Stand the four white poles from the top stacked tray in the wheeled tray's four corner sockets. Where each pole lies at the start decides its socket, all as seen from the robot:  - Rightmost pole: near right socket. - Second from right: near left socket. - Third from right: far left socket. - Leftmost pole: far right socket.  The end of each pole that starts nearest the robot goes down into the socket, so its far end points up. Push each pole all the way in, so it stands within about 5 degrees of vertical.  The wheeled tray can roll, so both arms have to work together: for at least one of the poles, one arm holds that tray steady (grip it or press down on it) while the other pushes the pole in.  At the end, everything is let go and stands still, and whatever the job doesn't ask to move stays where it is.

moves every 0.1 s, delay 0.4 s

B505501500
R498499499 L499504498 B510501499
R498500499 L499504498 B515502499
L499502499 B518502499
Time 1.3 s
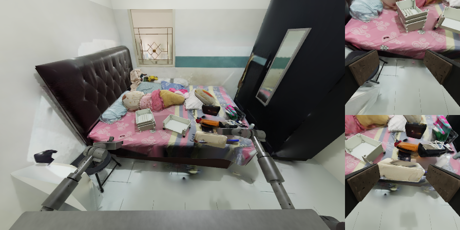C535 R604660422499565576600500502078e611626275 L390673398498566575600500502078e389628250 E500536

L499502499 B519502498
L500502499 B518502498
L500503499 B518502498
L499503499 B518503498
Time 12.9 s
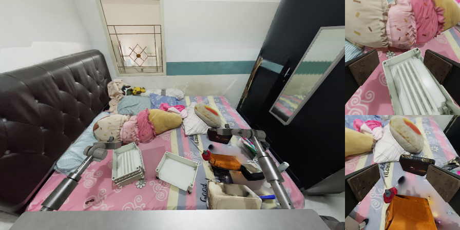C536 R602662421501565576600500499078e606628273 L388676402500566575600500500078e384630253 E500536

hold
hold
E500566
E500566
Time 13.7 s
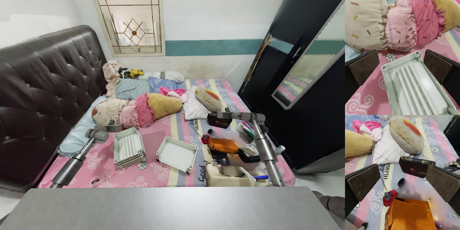C544 R607660418501565576600500499078e611626270 L393673399500566575600500500078e388628251 E500545

R496491476500489500500 L506470488493494499500
R495490467499486500500 L509459484491491499500
R495489461499483499500 L512452482489490498500
R494488460499482499500 L512450481489490497500
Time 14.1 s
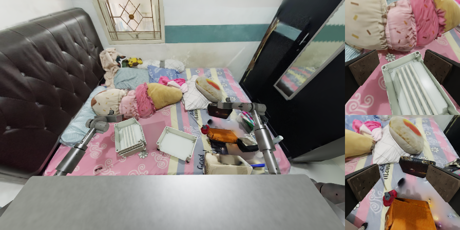C549 R604660421496564576600500505078e615628273 L391674398498569572600499504078e391630254 E500549

R495488460499483499500 L513450482489490498500
R494488460499483500500 L513450482489490498500
R493488460499482500500 L514448482489490498500
R495488460499482499500 L513448482489490498500
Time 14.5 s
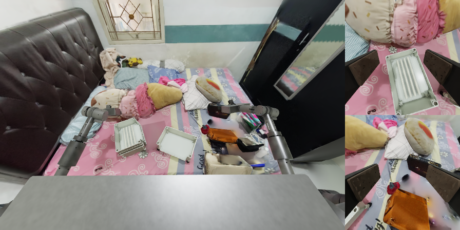C549 R602655406479565573596499529078e626627263 L396654391490580560598498519078e397629263 E500549

R495487459499483500500 L513449482489490498500
R494487460499483500500 L509469492494495498500
R494488460499483499500 L504490501
R494487460499482499500
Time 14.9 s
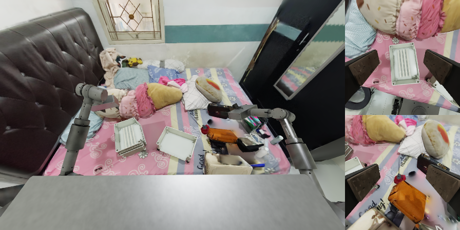C549 R599649388461566563584498554078e638623253 L402634381485589543594500534078e403626280 E500549

R494487460499482499500
R495487461499483499500
R494487461499483500500
R494487460499482500500
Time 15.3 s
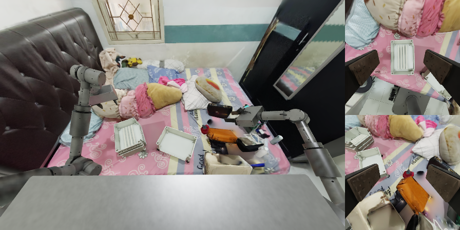C549 R596643371446568550566498575078e648618247 L404625380485591538592500539078e406622291 E500549

R494487460499482499500
R495487460500482499500
R495487460500482499500
R494487461499483499500
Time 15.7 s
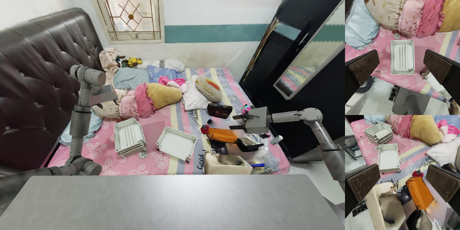C550 R594637353435569533544499590078e655613243 L404625380485591538592500539078e406622291 E500549

R494487460499483499500
R494487460499482499500
R494487460499482500500
R497492479500490500500
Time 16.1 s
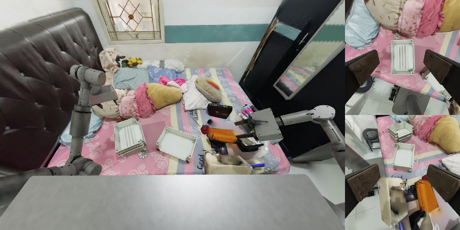C550 R591632336430570514518499598078e660608242 L404625380485591538592500539078e406622291 E500549

R500498496
hold
hold
R500508500e500507500 L500507500e500507499
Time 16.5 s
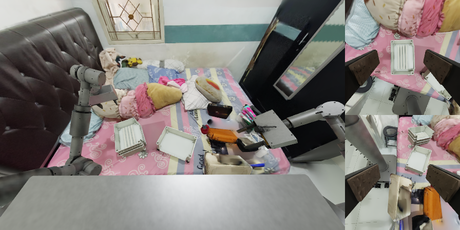C550 R589626321429570497495500600078e664606242 L404625380485591538592500539078e406623291 E500549

R500515500e500514500 L500514500e500514499
R500518500e500518500 L500518500e500518500
R500518500e500518500 L500518500e500519500
R500518500e500518500 L500518500e500518500
R500518500e500518500 L500517500e500518500
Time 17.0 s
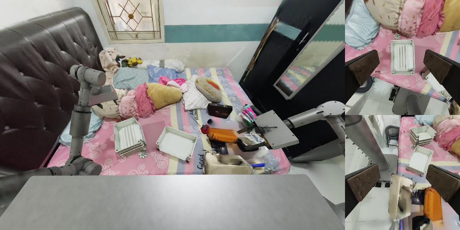C550 R589628321429570497495499600078e664607242 L404627380485591538592500539078e406624291 E500549

R500518500e500518500 L500517500e500518500
R500518500e500518500 L500518500e500518499
R500517500e500518500 L500518500e500518499
R500517500e500518500 L500518500e500518499
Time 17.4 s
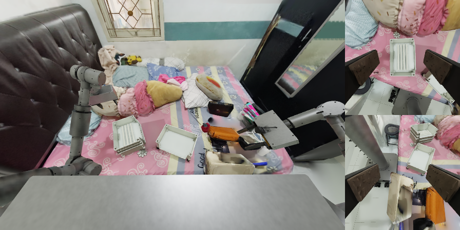C549 R584627316429570497496499600078e658606236 L399626377485591538593500538078e400623288 E500549

R500518500e500518500 L500518500e500519499
R500518500e501518500 L500518500e500519500
R500518500e501518500 L500518500e500519500
R500518500e500518500 L500518500e500518499
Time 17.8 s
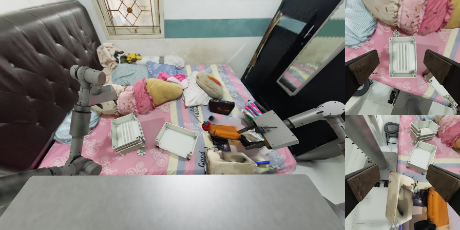C549 R586626317429570497496499600078e660604237 L401625377485591538593500538078e402622288 E500549

R500518500e500518500 L500518499e500518499
R500518500e500518500 L500518500e500518499
R500518500e500518500 L500518500e500518500
R500518500e500518500 L500518500e500518500
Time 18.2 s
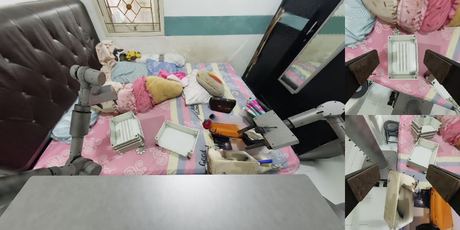C549 R589626313429570497495499600078e664605234 L404625372485591538592500538078e406622283 E500549

R500518500e500518500 L500518500e499518500
R500517500e500518500 L500518500e499518499
R500517500e500518500 L500518500e500518499
R500518500e500518500 L499518500e500518500
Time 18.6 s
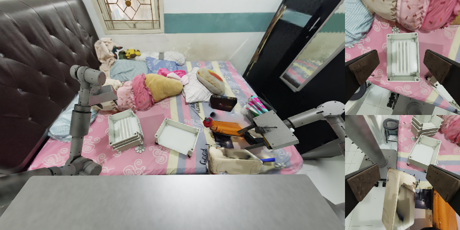C547 R586625317429570497495499600078e660603238 L401623377485591538593500538078e402621288 E500549

R500518500e500518500 L500518500e500519500
R500512500e500512500 L500512500e500512500
R500506500e500506500 L500506500e500506499
R500503500e501503500 L500503500e500504500
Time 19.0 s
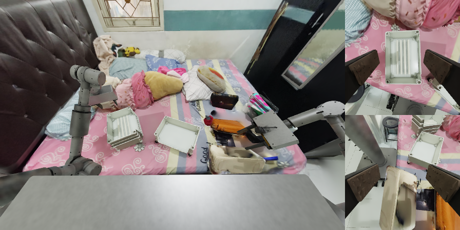C549 R584627314429570497496499600078e658605234 L399626374485591538593500538078e401622285 E500549

R500503500e501504500 L500503500e500504500
R500503499e501505501 L500503500e500505501
R500503500e502505501 L500503500e500506502
R500503500e503505502 L500503500e500507502
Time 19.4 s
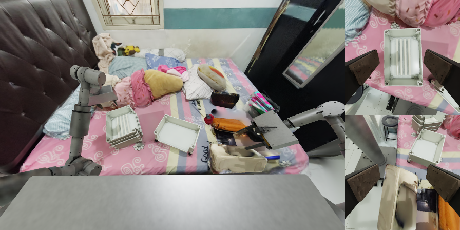C549 R582622319429570497496499600078e656600239 L397621379485591538593500538078e398618290 E500549

R500504500e501505501 L500504500e500505500
R500503500e500504500 L500504499e500504499
R500503500e501504501 L500503500e500505500
R500503500e502504501 L500503500e500505502
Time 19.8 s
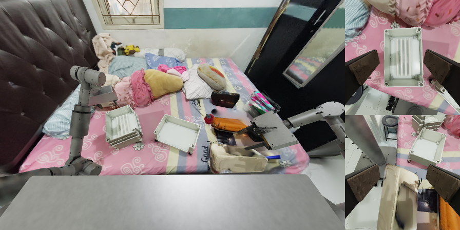C549 R582623319429570497496500600078e656601239 L397621379485591537593500538078e398618289 E500549

R500503500e502505501 L500503500e500506502
R500503500e503506502 L500503500e500507503
R500504500e501505501 L500504500e500505501
R500503500e501504500 L500503500e500504500
